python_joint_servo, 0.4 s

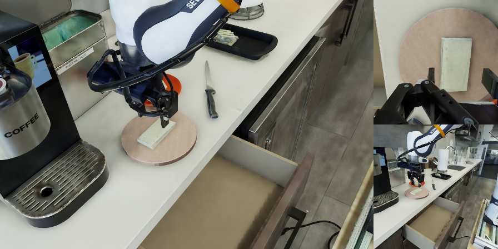R joints 14 13 6 -121 -4 135 109, 544 193 271, 0 -1 -100, 100 5 0, 66. Camera 108 590 790, 47 -56 -68, -79 -61 -5
arm.servo_j([0.243, 0.230, 0.104, -2.104, -0.066, 2.350, 1.897])
arm.gripper.move(0.066)

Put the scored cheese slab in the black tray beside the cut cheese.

arm.servo_j([0.238, 0.235, 0.111, -2.098, -0.066, 2.346, 1.894])
